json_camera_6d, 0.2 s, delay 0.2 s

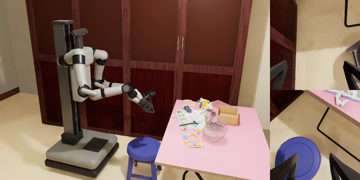R 117 145 1864, 65 57 50, 39 32 -86, 49. L 127 137 2275, 74 67 12, -33 50 -80, 89. Base. Camera 820, 0 -94 -34
{"right": {"position": [0.117, 0.145, 1.864], "rotation": [0.654, -0.757, 0.018, 0.391, 0.317, -0.864], "gripper": 0.049}, "left": {"position": [0.127, 0.137, 2.275], "rotation": [0.592, -0.550, -0.589, -0.329, 0.502, -0.800], "gripper": 0.089}, "base": [0.000, 0.000, 0.000]}

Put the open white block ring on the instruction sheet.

{"right": {"position": [0.117, 0.145, 1.864], "rotation": [0.654, -0.756, 0.018, 0.390, 0.317, -0.865], "gripper": 0.048}, "left": {"position": [0.127, 0.137, 2.275], "rotation": [0.591, -0.552, -0.588, -0.329, 0.501, -0.801], "gripper": 0.089}, "base": [0.019, 0.005, 0.000]}
